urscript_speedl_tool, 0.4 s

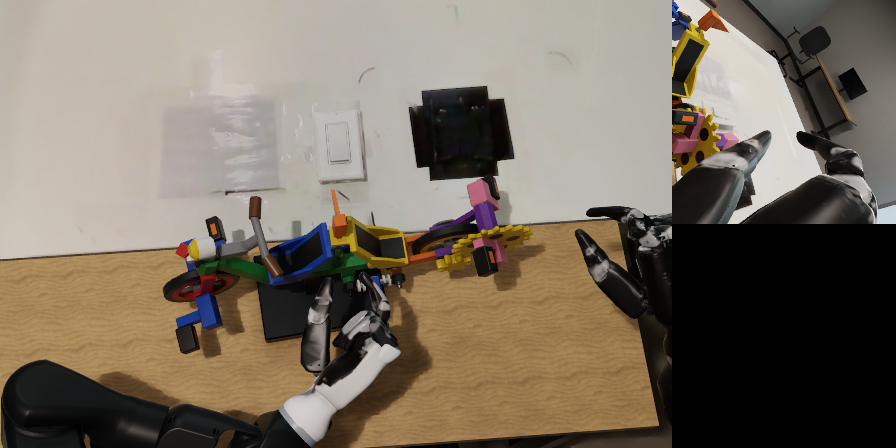R 252 792 301, -76 15 64, 28 -80 53, 19, tips 15 90 168, 13 127 188, 6 91 124, -8 97 116, -31 110 118. L 11 898 272, -15 -20 97, 99 1 15, 29, tips -12 95 163, -12 148 170, -3 110 116, 11 112 111, 35 114 109. Camera 1118, 0 94 35, 100 0 0

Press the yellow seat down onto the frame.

speedl(in_tool([0.000, 0.000, 0.000, 0.00, 0.00, 0.00]), a=5) # right
rq_move(193) # right
set_thumb([0.000, 0.000, 0.000]) # right
set_index([0.000, 0.000, 0.000]) # right
set_middle([0.000, 0.000, 0.000]) # right
set_ring([0.000, 0.000, 0.000]) # right
set_little([0.000, 0.000, 0.000]) # right
speedl(in_tool([0.000, 0.001, -0.018, 0.00, 0.00, 0.00]), a=5) # left
rq_move(157) # left
set_thumb([0.000, 0.000, 0.000]) # left
set_index([0.000, 0.000, 0.000]) # left
set_middle([0.000, 0.000, 0.000]) # left
set_ring([0.000, 0.000, 0.000]) # left
set_little([0.000, 0.000, 0.000]) # left
